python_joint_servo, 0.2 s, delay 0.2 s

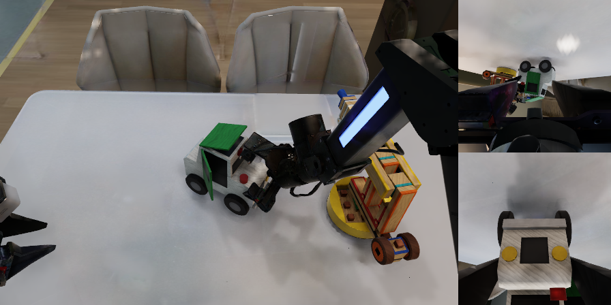R joints 12 132 61 17 -23 -33, 428 -82 88, 40 51 -76, -79 62 0, 74. L joints 34 119 57 -43 52 101, 296 305 176, 32 -73 -60, 86 49 -13, 52. Camera 5 27 702, 64 -7 -76, -11 -99 0
right.servo_j([0.206, 2.305, 1.060, 0.299, -0.403, -0.581])
right.gripper.move(0.074)
left.servo_j([0.594, 2.076, 0.992, -0.742, 0.901, 1.760])
left.gripper.move(0.052)

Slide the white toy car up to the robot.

right.servo_j([0.120, 2.336, 1.179, 0.071, -0.543, -0.871])
right.gripper.move(0.034)
